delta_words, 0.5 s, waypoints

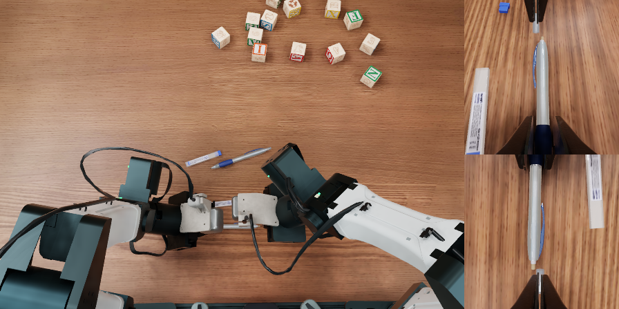R 67 865 154, -40 92 -1, -3 0 100, 4. L -29 884 147, 79 61 -1, 1 -2 -100, 17. Camera 898, 0 95 32, 100 0 0

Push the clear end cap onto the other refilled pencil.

R right 5 down 5 near 5 tipnear 1 tipright 1 close 3 L tipaway 0 close 1
